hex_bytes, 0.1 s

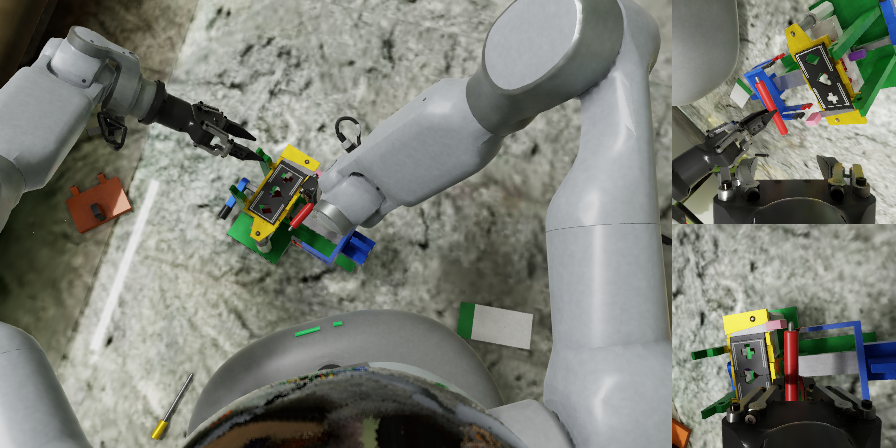R -39 1051 300, -22 95 22, 73 31 -61, 16. L -139 957 370, 79 59 -17, -28 59 76, 66. Camera 1261, 0 97 24, 100 0 0

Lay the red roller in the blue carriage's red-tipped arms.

7F681F8468038187B0FFF80080080080080080051C
